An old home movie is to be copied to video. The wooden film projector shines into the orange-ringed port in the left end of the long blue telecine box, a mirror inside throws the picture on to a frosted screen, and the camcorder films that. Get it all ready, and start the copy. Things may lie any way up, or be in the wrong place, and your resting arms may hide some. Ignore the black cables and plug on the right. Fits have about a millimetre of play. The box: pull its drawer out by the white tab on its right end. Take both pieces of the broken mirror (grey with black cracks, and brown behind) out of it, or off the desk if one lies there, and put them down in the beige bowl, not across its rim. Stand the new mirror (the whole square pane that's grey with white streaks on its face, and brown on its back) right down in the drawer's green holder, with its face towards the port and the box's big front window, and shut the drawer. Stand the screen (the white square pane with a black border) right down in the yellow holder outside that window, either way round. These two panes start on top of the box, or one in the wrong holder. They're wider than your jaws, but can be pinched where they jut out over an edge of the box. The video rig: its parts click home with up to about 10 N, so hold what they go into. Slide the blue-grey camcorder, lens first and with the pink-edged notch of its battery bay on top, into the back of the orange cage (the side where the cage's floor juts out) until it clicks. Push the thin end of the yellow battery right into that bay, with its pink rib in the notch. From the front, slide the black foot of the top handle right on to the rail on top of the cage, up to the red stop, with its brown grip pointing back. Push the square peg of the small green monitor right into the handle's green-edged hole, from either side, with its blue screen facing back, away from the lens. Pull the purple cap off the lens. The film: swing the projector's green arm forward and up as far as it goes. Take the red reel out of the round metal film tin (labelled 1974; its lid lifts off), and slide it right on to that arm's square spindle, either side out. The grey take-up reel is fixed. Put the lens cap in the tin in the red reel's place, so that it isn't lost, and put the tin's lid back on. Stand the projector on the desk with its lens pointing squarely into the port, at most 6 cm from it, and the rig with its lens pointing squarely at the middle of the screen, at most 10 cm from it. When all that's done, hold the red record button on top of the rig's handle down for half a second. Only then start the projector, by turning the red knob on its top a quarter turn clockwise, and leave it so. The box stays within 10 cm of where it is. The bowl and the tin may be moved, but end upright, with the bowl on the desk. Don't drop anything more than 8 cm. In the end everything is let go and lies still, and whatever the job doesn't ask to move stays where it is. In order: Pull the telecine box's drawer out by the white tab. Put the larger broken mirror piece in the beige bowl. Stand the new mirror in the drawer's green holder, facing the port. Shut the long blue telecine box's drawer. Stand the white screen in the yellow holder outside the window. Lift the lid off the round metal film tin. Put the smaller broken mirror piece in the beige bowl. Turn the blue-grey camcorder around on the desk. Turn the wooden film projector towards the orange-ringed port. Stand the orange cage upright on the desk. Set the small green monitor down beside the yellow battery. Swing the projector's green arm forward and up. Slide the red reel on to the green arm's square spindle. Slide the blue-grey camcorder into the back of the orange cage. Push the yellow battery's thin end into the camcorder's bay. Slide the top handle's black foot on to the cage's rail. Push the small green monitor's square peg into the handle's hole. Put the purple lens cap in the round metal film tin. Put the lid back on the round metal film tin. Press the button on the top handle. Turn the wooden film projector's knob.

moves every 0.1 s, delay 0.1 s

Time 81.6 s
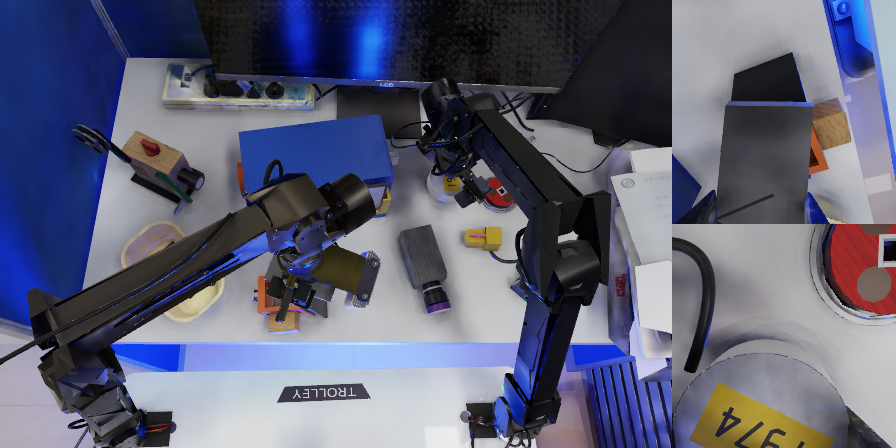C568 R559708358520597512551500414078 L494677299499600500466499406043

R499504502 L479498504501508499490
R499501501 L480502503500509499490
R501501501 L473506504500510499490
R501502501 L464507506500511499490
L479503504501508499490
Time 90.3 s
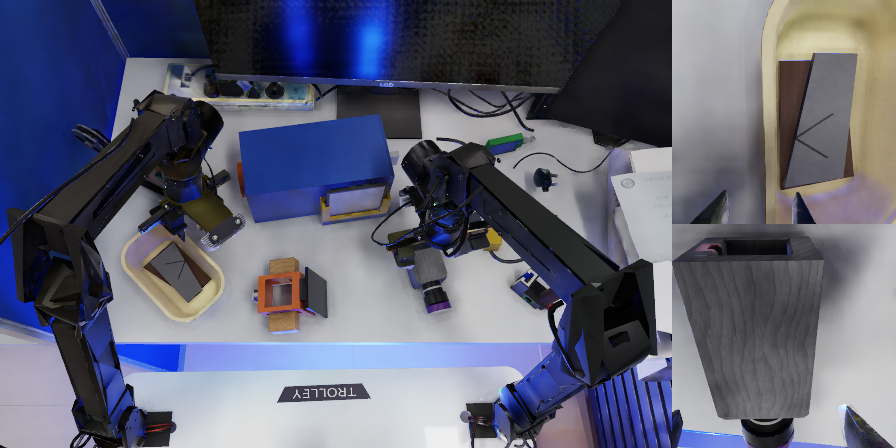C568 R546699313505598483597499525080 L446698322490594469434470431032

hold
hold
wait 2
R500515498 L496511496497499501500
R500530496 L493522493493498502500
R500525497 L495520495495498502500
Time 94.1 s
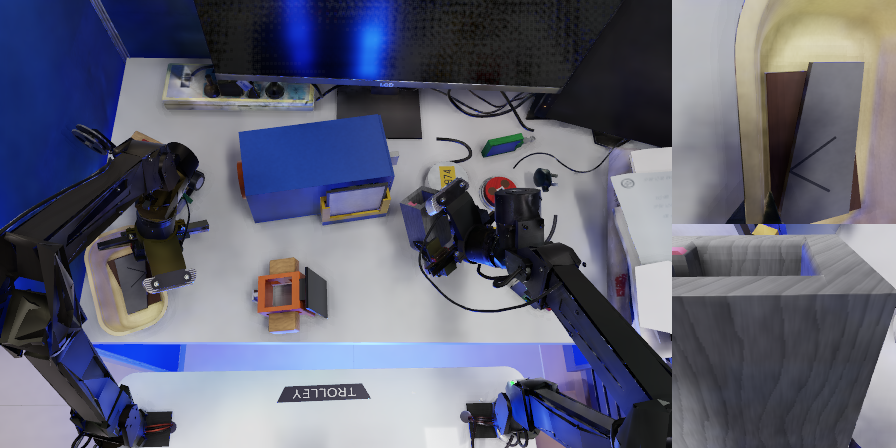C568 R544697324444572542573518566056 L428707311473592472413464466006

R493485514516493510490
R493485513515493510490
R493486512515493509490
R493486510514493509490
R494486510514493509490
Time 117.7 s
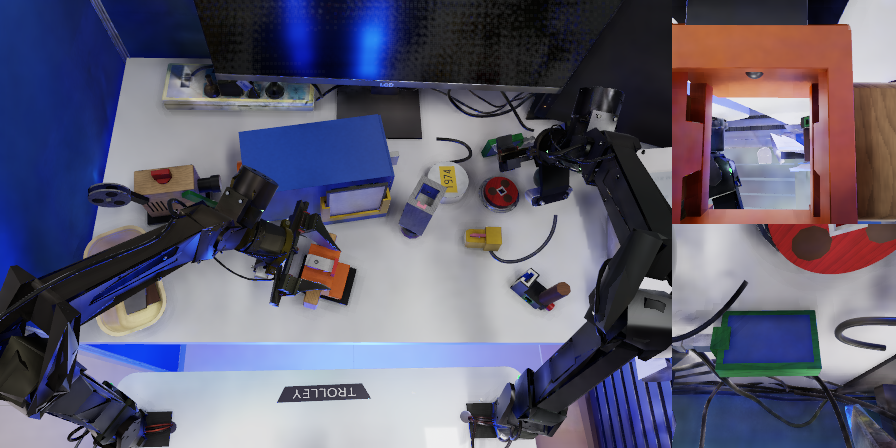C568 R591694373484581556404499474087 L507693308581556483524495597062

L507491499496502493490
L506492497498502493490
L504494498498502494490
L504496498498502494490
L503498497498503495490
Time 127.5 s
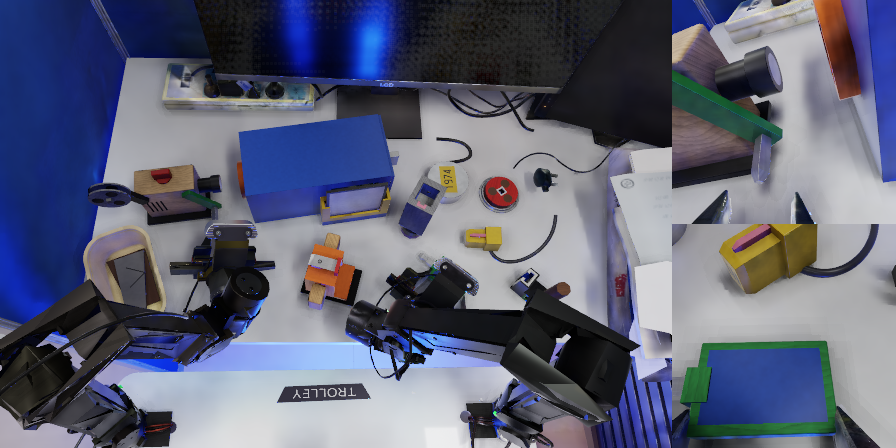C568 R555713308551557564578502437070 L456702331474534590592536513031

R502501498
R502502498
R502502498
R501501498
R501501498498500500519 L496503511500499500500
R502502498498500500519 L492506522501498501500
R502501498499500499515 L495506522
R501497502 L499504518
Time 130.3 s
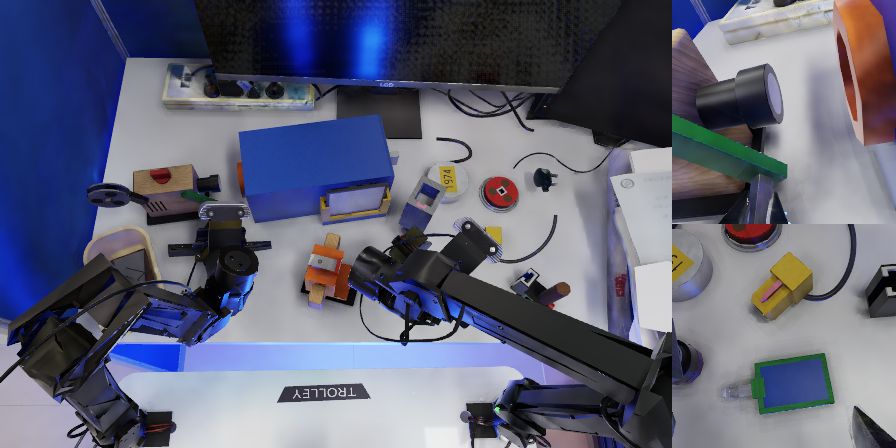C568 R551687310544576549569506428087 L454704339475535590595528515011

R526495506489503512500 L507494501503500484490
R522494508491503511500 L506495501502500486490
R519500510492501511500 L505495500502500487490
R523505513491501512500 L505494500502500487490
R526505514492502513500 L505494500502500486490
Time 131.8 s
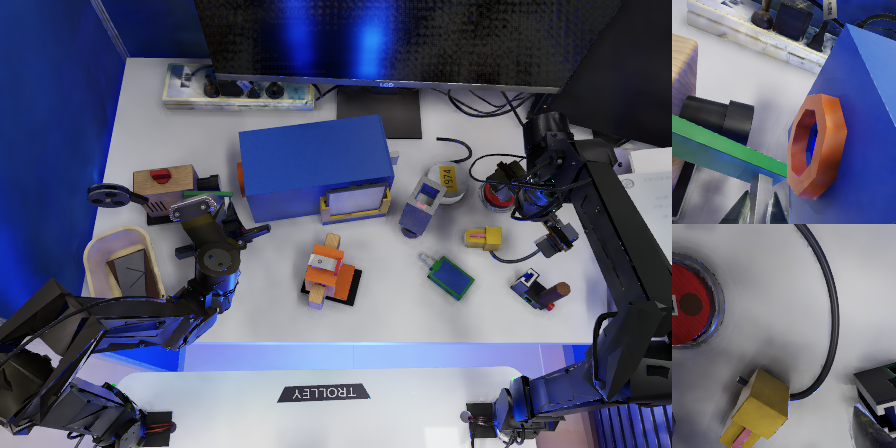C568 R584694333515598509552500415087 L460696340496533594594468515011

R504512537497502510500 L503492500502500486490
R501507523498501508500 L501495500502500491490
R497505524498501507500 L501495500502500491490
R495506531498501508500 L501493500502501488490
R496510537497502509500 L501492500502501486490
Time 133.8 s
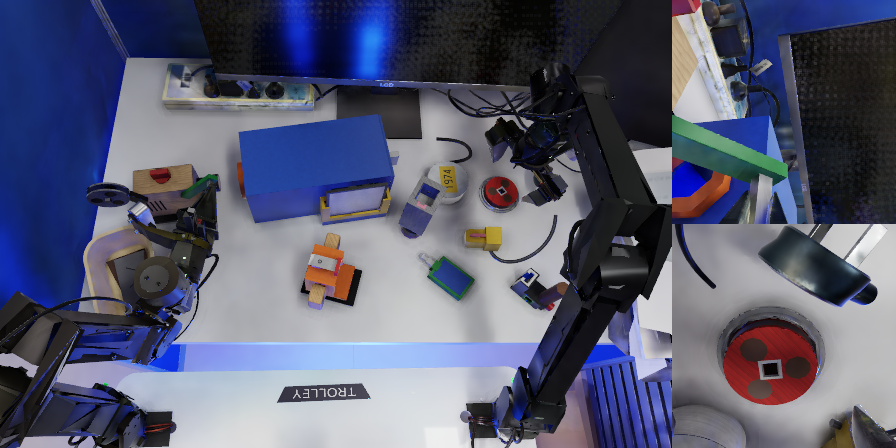C568 R584701355499600500547500412087 L455679340519503598513401500011

L492492498503501478490
L491492497504501478490
L495495498502501486526
L499498499501501495526
L500500499500501499519
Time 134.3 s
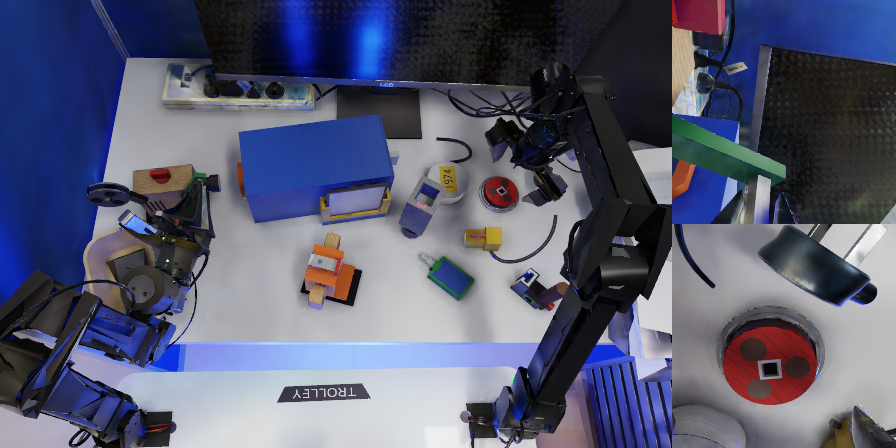C568 R584701355499600500547500412087 L451676339519492598484401495025

hold
L501503499
L502503499
L502502499
L502502490499494501500
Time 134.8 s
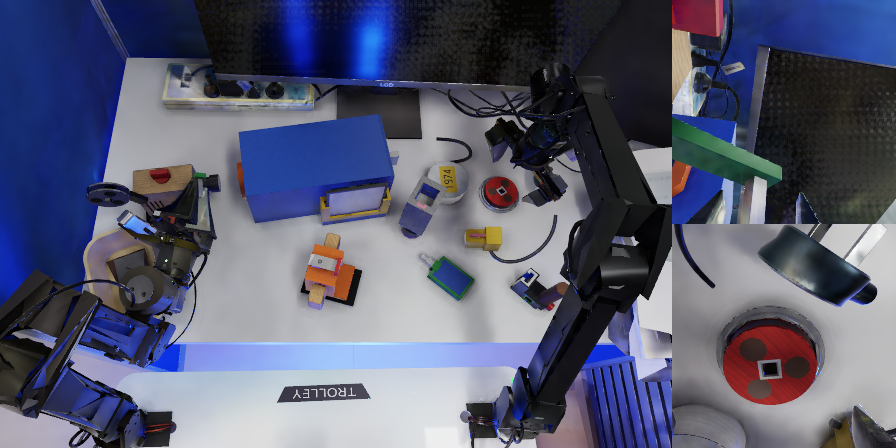C568 R584701355499600500547500412087 L450676339519492598483402495035

L502502484498489500500
L498500484498486500500
L496501492498490500500
L496503493498491501500
L499503492498493501500
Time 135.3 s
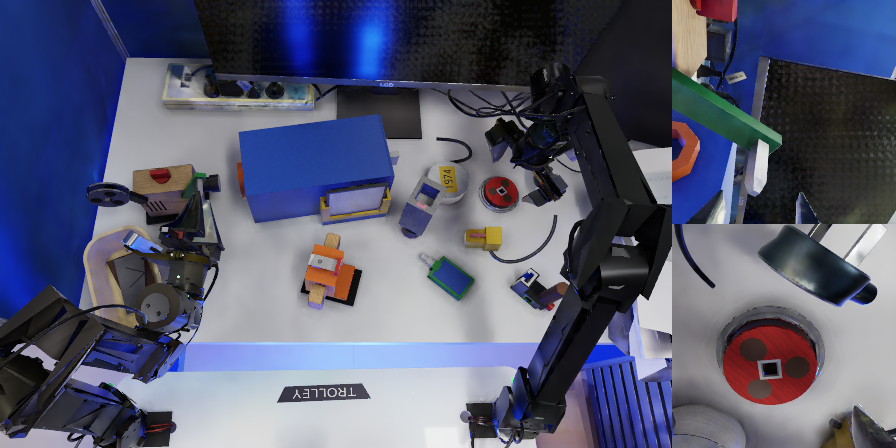C568 R584701355499600500547500412087 L452676333506494600482402495035

L498502491498493501500
L498502492498493501500
L499503493498493501500
L499503493498493501500
L498502494498493502500
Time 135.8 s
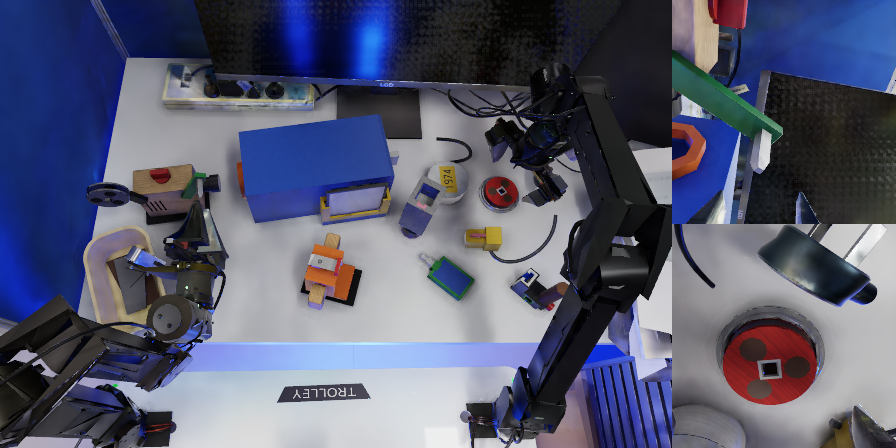C568 R584701355499600500547500412087 L452676329496495600482402495035

L498502496498496502500
L498502499
L499503500
L500503500
L500502500
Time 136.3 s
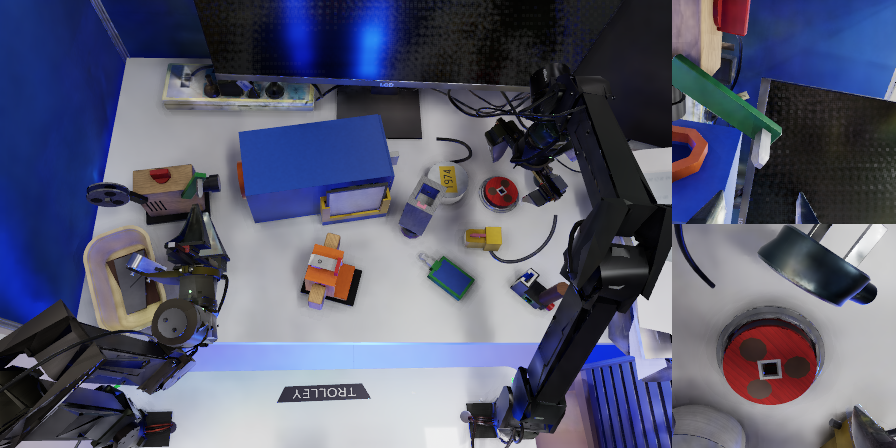C568 R584701355499600500547500412087 L452676327492496600483402495035

hold
hold
hold
hold
hold
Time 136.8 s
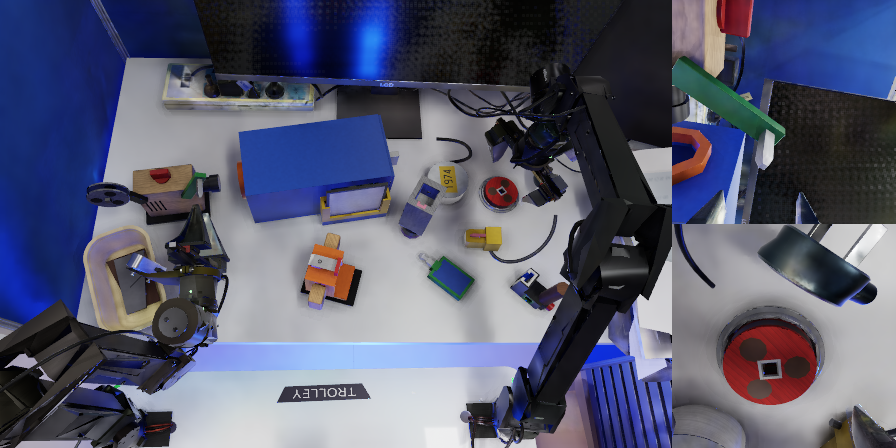C568 R584701355499600500547500412087 L452677328492497600484401496035

R501515500500497500500 L496496501499503507500
R502529500500493500500 L493491503498506515500
R502523501500495500500 L497496502498506513500
R501518502 L498499502496507514500
R501518502500499499500 L495494503496508517500
R500516500 L494492504496510520500
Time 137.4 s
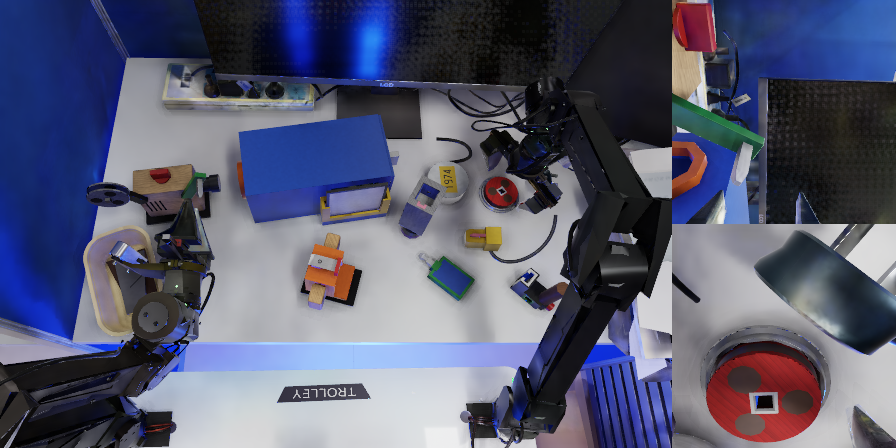C568 R585709354499600501552501415087 L448672328499498600500400498035

R501511500 L495495504495511522500
R501505501499499500460 L495495504495511522500
R501504500499499500460 L495495503495511522500
R500503499499500500460 L495494503495511521505
R500503500499500500460 L495494503495511521505
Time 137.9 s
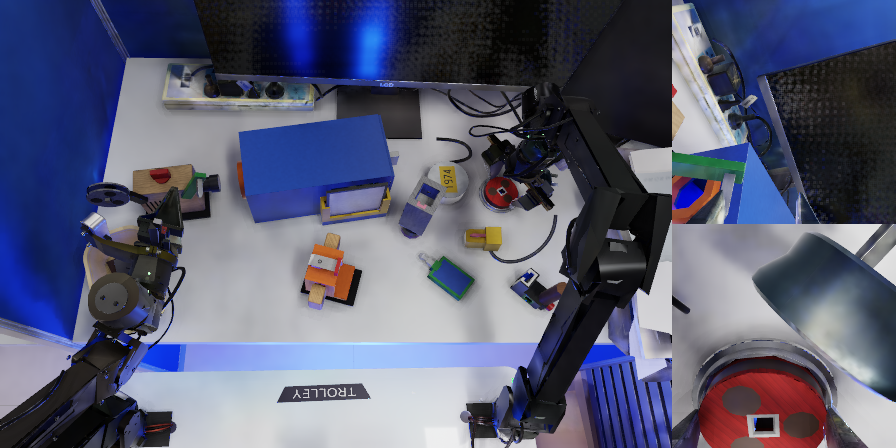C568 R585712354499600500553501415062 L444666331512507599532405502037

R500503499499500500460 L495493503495511521500
R501502499499500500460 L494492503496511521500
R500502499 L494491502496511521500
R500502500 L494491502496511521500
R500492499 L494491502496511520500
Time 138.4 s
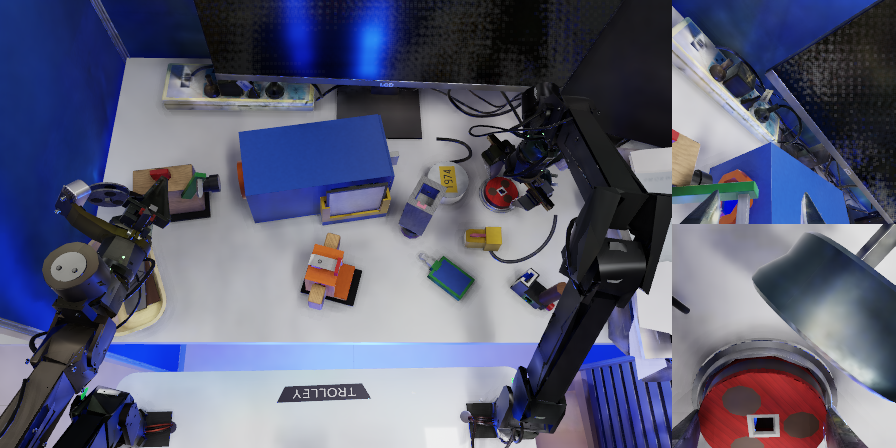C568 R585712354499600500553501415062 L440661332523520595561421502040

R499481499 L493492502496511520500
R496469496 L494493502497510518505
R493460493 L495493502498509516505
R491459492 L496493502498508514500
R488461490503500499490 L495492502498508513500
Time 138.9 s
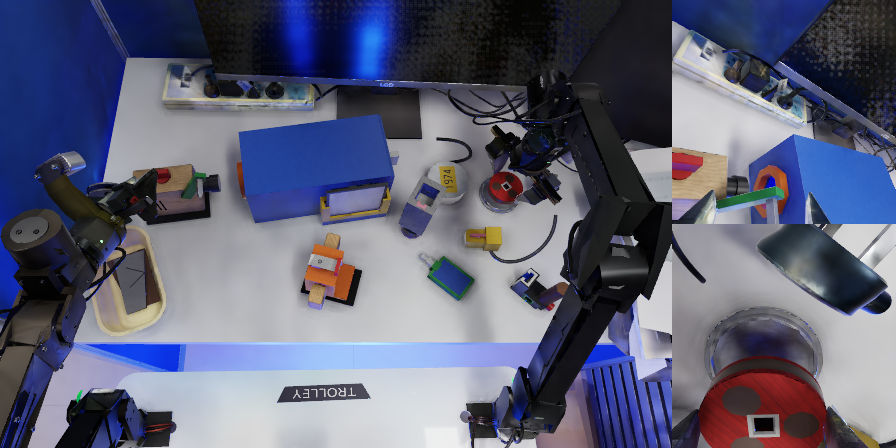C568 R583702353499600499554500416062 L437657334528534590581441497044

R486463488504500499490 L495493501498507513500
R485462487504500499490 L495493501498507513500
R491475491 L498495501499505508500
R489477490506499498490 L500498500500503503500
R484473488510498497490
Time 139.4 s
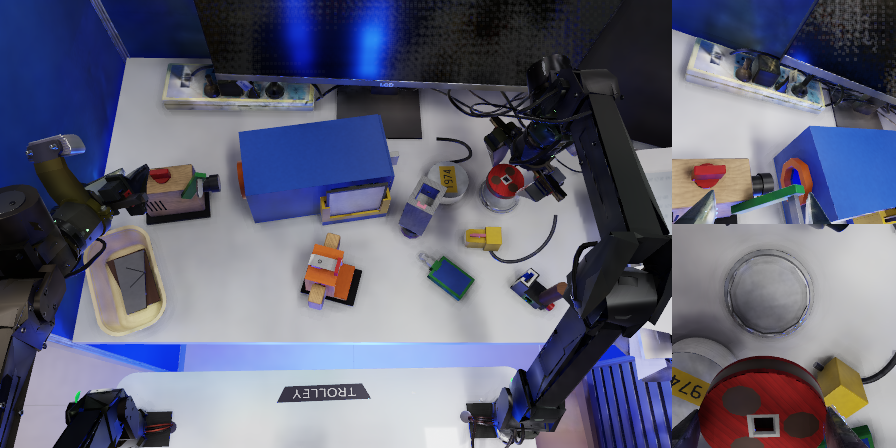C568 R578688348499600503555503416062 L435655334529542586589455492044

R479466487513497497490 L501498501
R487477494510498498490 L501498501
R486482492509498498490 L501498501
R481481488511498497490 L500497500
R474474485514497497490 L500497500
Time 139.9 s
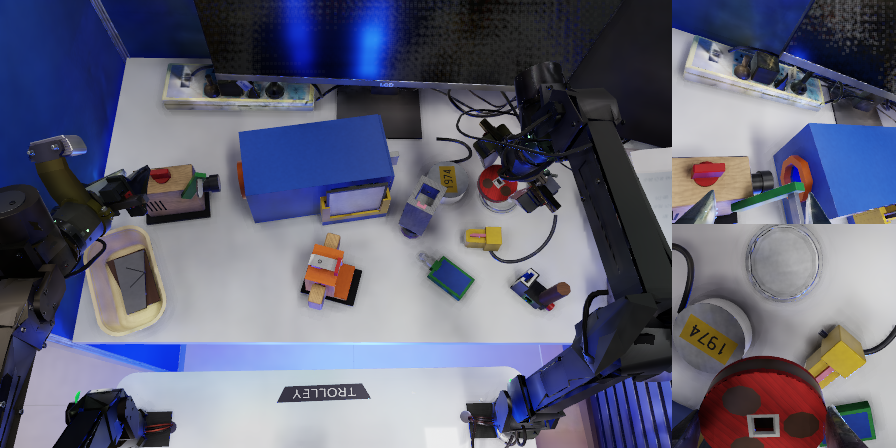C568 R569678342501599517559513421062 L435655334530542586589455491044

R484481492511499498490 L500498501
R484486492510499498490
R478486488511499498490
R470481485514497498490
R482486492511500499490
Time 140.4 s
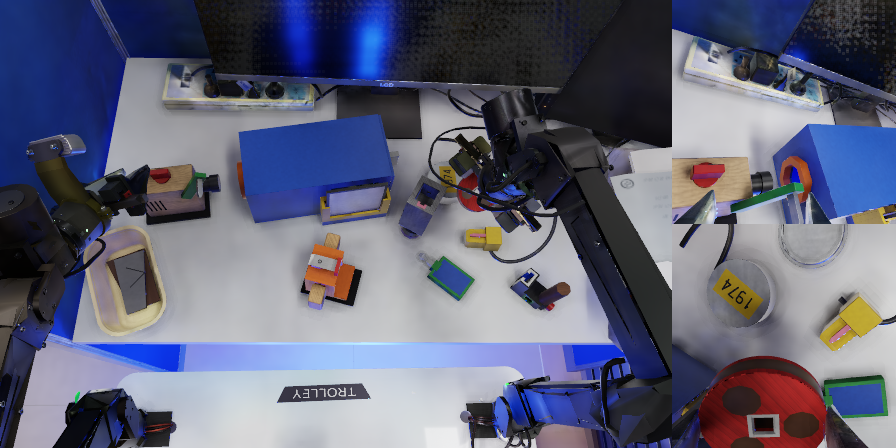C568 R558671334502594533565524427062 L435655334530542586589455491044

R482490493510500499490
R476490489512499498490
R468487486514498498490
R482489493511500499490
R482492494511501499490
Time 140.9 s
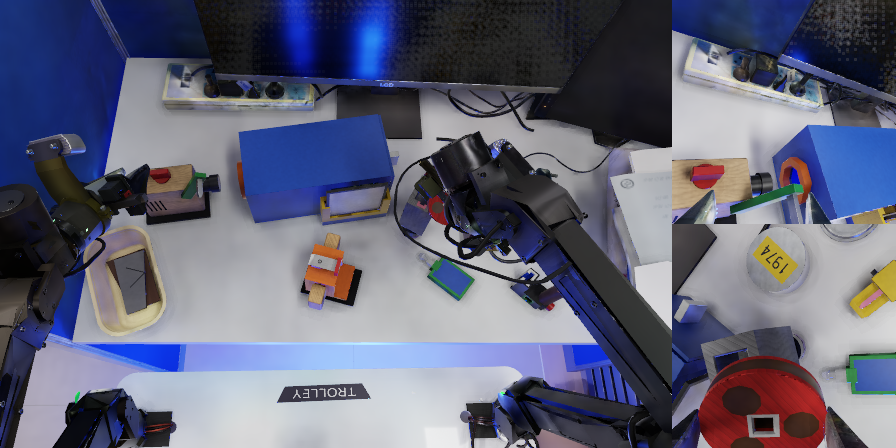C568 R546667327502588547569533436061 L435655335530542586589455491044

R475493491512500499490
R467492488514498499490
R481492494511501500490
R481493495511501500490
R474494493512500500490
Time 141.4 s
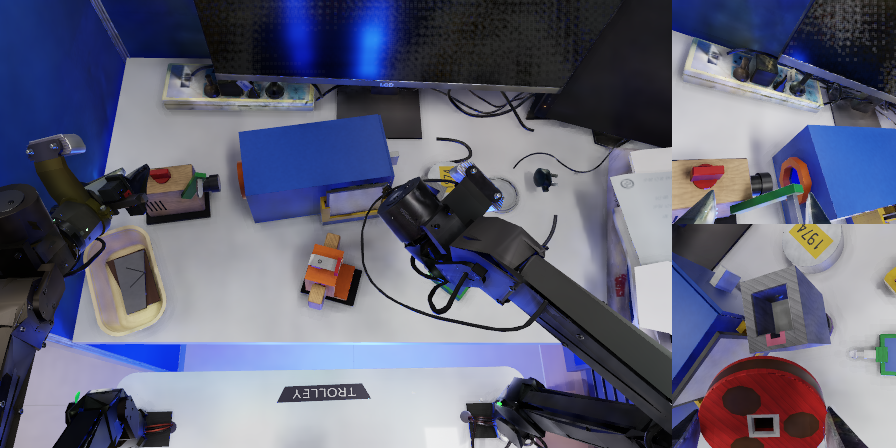C568 R534666321502581559573539444061 L435655335530542586589455491044

R466496490513499500490
R479496495510501500490
R480496497511501500490
R473497496513500499490
R465499493514498499490
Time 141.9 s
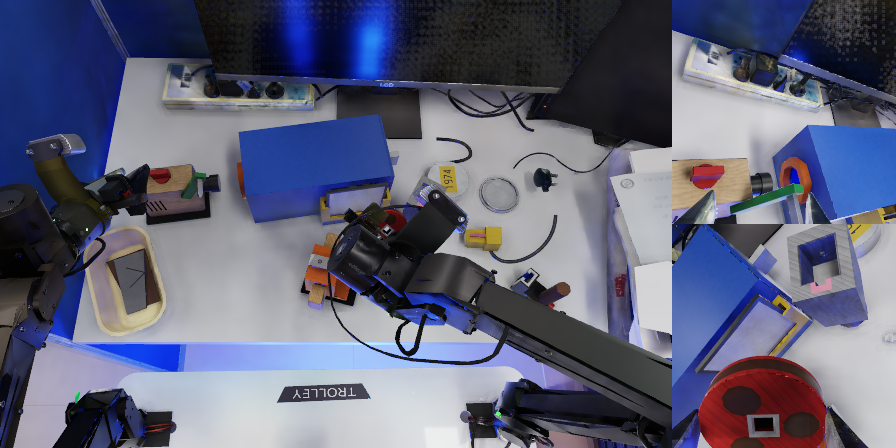C568 R521667316501571570576545453061 L435655335530542586589455491044

R479496497510500500490
R479496499511500501490
R472497498513500500490
R463499496514498500490
R477495499510500501490
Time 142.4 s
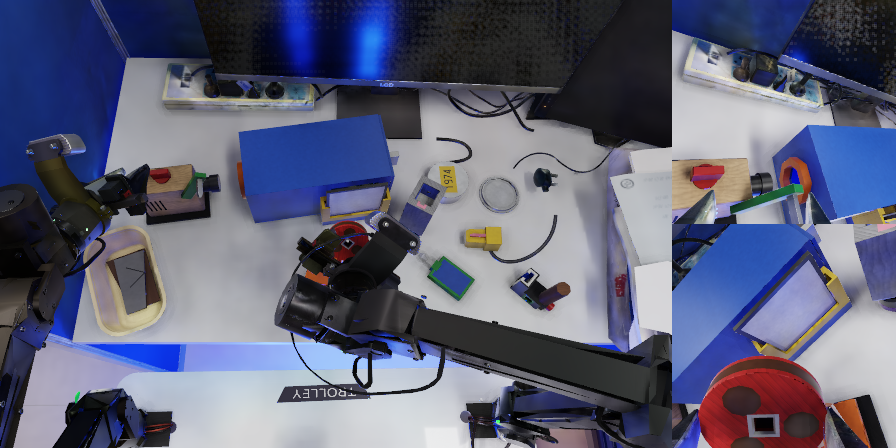C568 R507670312499560580580549464061 L435655335530542586589455491044

R477494502511500502490
R470495502513499501490
R462499500514497500490
R476495501511499500490
R477494504512499501490
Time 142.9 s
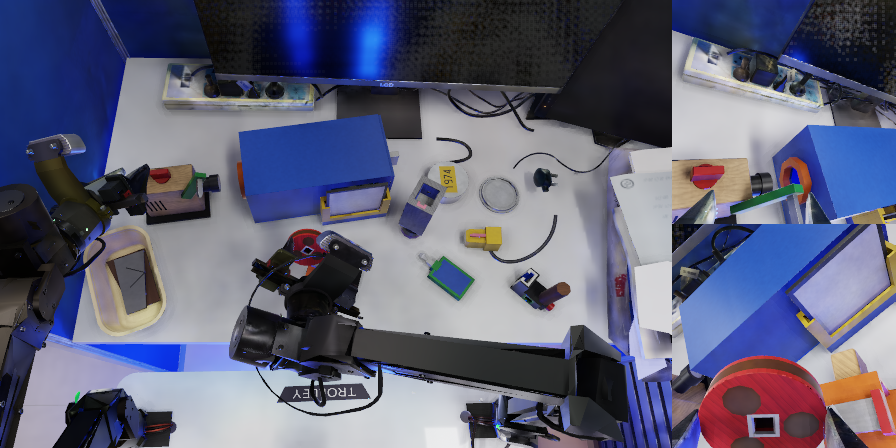C568 R493673310496549587581552475061 L435655335530542586589455491044

R471495507514498500490
R462499506514497500490
R476495504510499500490
R477493507511499501490
R472494511513499500490
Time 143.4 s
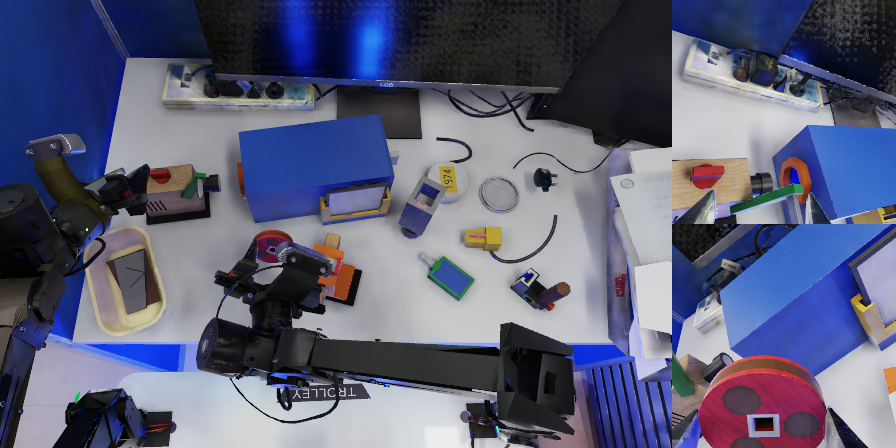C568 R480675312492535593583554487061 L435655335530542586589455491044

R465498513514498499490
R479495509510499500490
R480491513510499501490
R475493518512499501490
R471498519512498500490
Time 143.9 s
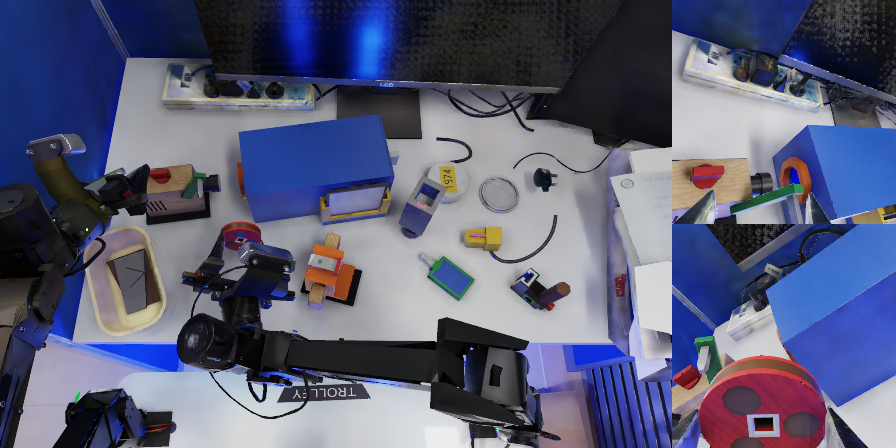C568 R466678316488521597585553499061 L435655335530542586589455491044

R480493513509499501490
R483489512507499502490
R484490512507498502490
R486493512506498501490
R488493510505498501490
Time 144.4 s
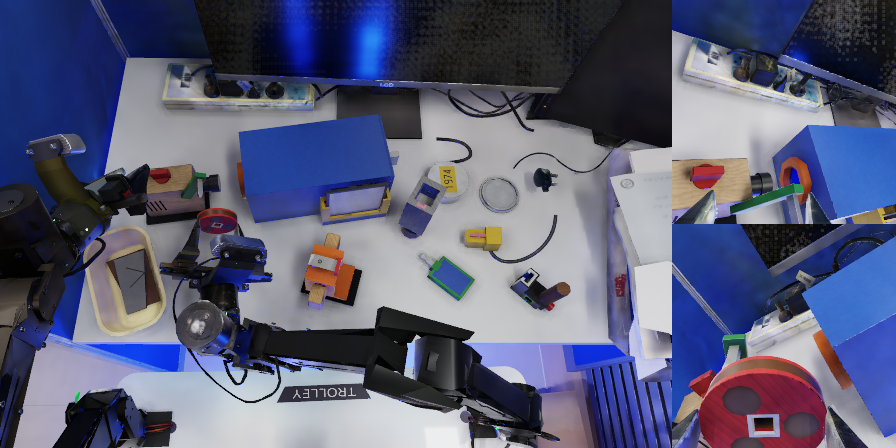C568 R457680323486509599586551508061 L435655335530542586589455491044

R489491508505498502490
R491492506504498502490
R492492505503499502490
R492491505503499503490
R493493505503498503490
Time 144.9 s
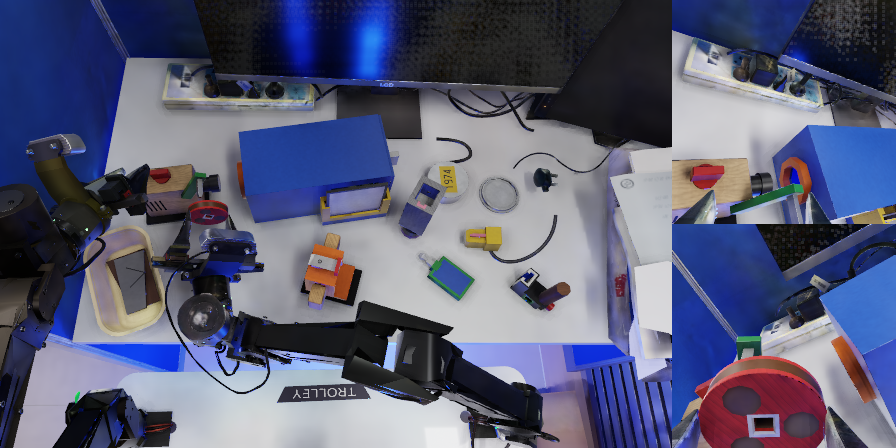C568 R453680326485504599586549511061 L435655335530542586589455491044

R493493506503498502490
R495492504503499502490
R497492501502499503490
R498492499501499503490
R498492499501499503490
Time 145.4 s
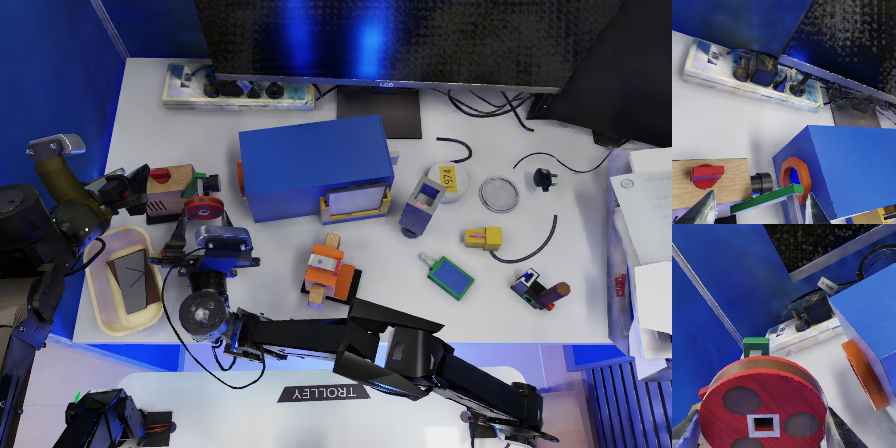C568 R452680328484502599586549513061 L435655335530542586589455491044

R498492499501499503490
R498492499501499503490
R498493499
R499494500
R499495499
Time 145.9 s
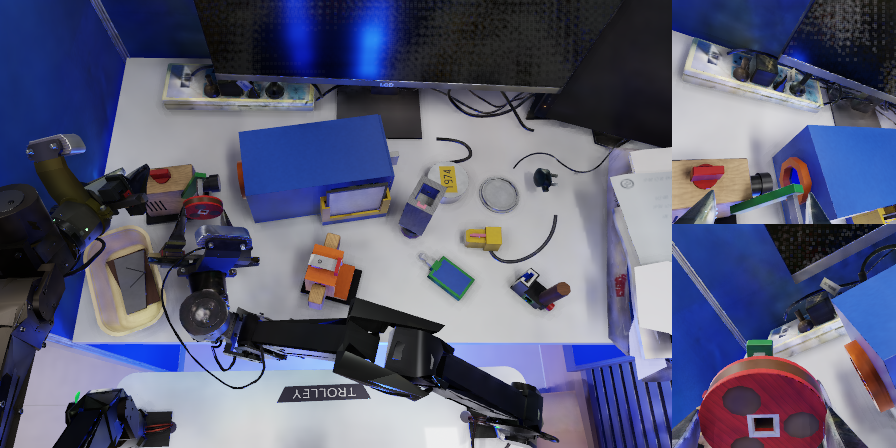C568 R451680328483501599586550514061 L435655335530542586589455491044

R499496500
R500497500
hold
hold
hold
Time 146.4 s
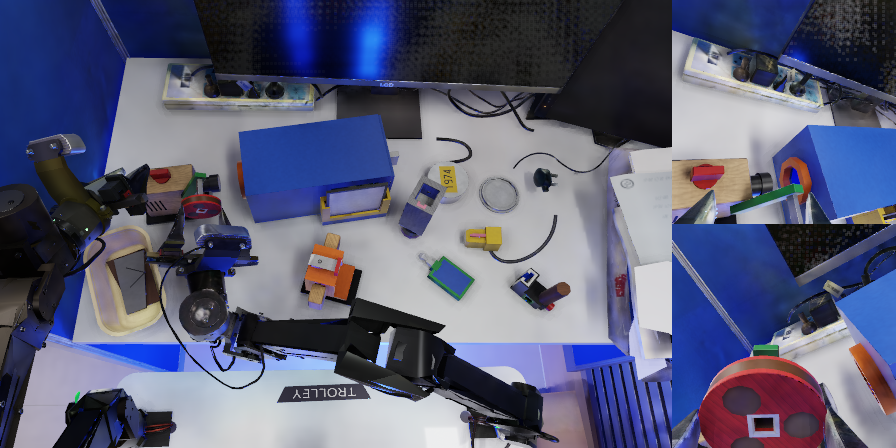C568 R451678328483501599585551514061 L435655335530542586589455491044

hold
R499500501499500499490
R498500503498499499490
R498500503
R499499504
R500500503
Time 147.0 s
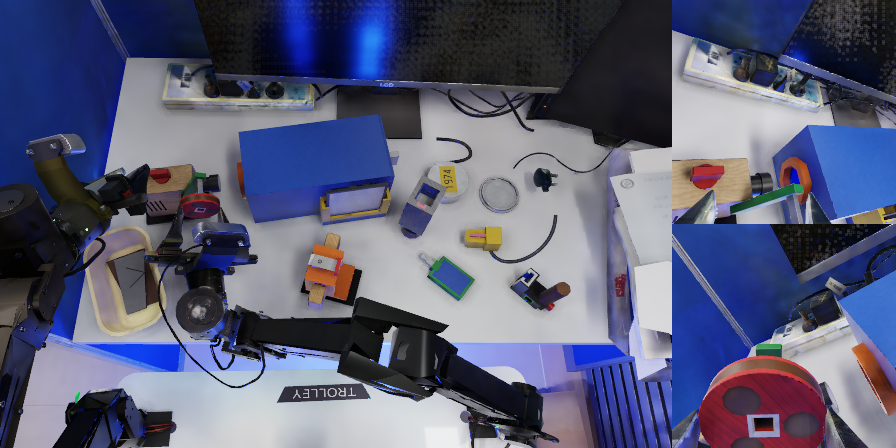C568 R451679328482502598586550515061 L435655335530542586589455491044

R500500502
hold
hold
hold
hold
hold
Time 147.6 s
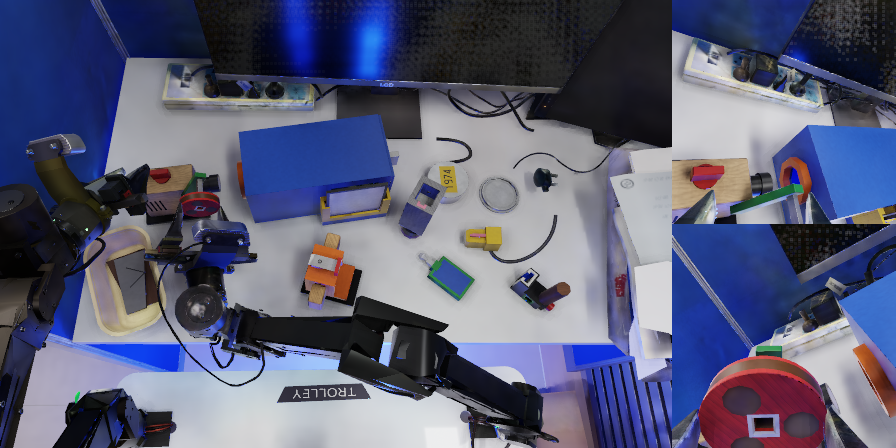C568 R450678329482502598585550514061 L435655335530542586589455491044

hold
R500500503
R500500505499501500490
R500501506
R499502505
R499502505
R498502506
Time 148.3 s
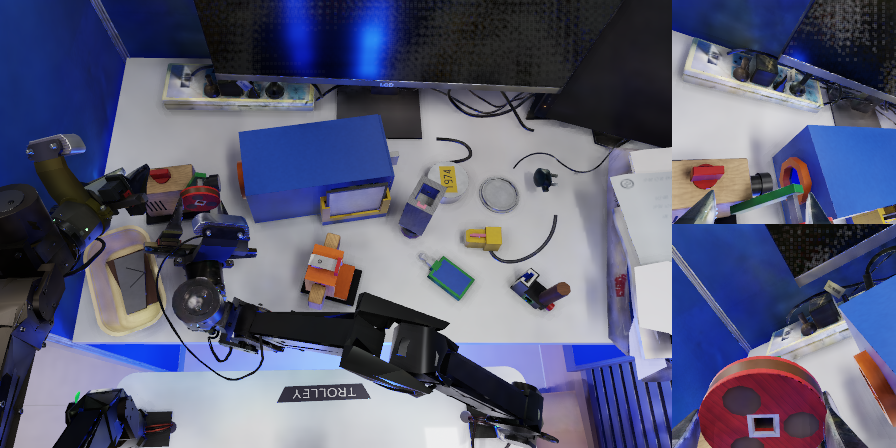C568 R450677331483503599585551513061 L435655335530542586589455491044

R498503509
R498503511
R496503509
R495503507
R494503506
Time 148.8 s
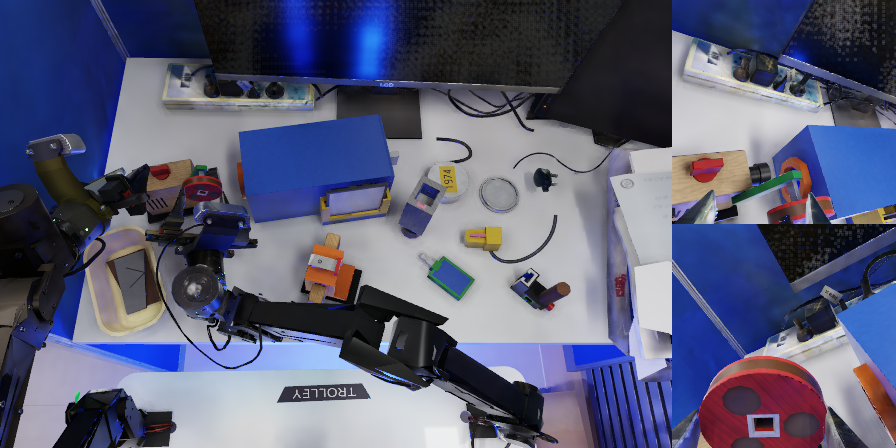C568 R451678335485503599586550511061 L435655335530542586589455491044

R494502506
R495502506
R495502506
R495502503
R495502500
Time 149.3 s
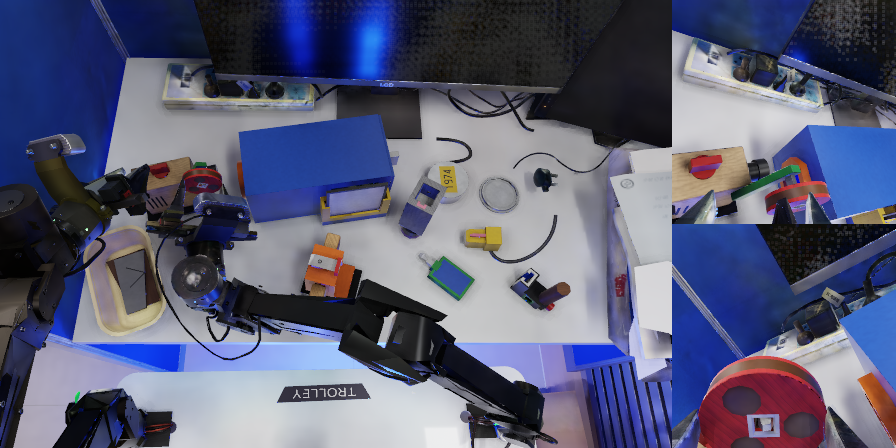C568 R451678339485504599586550511061 L435655335530542586589455491044

R495502499
R495502499
R495502499
R496502499
R497501499
R498501499
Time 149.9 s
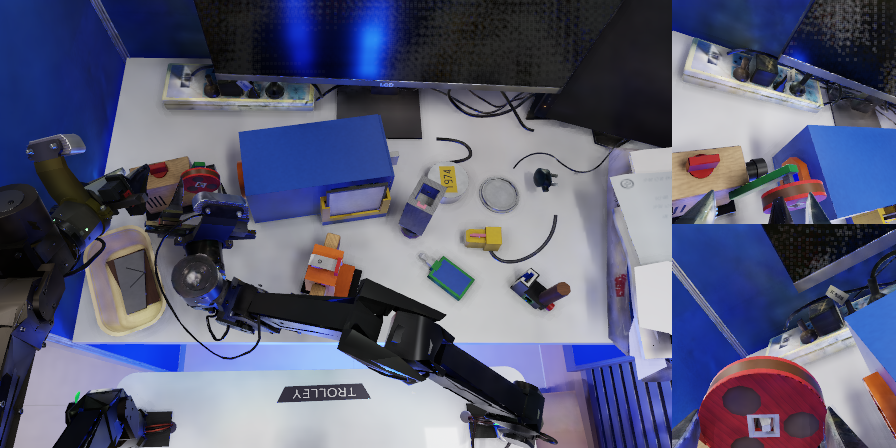C568 R450678339484503599586550512061 L435655335530542586589455491044

hold
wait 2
L503505505492503499493
L507509510485506498493
L509515510480508498490
L509517509478508498493
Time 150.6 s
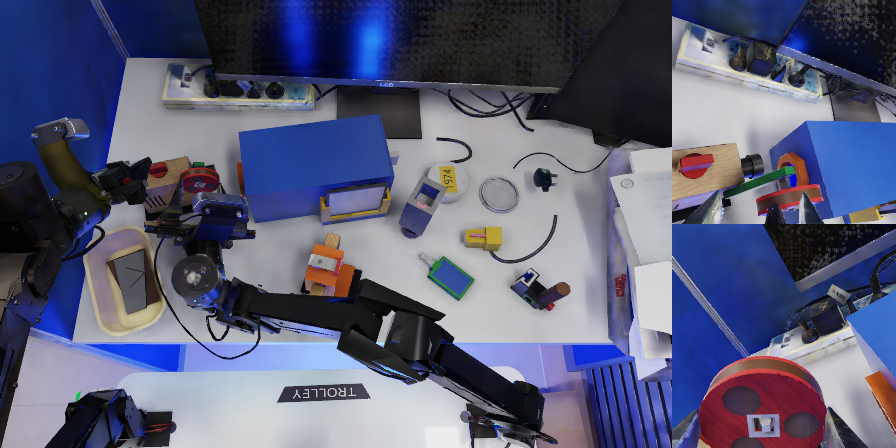C568 R449678339483503599585551513061 L436656338534550579588453492037

L509517508478508498490
L510517507478509497493
L511517506478509497490
L511516506478509497492
L510515505478509497489
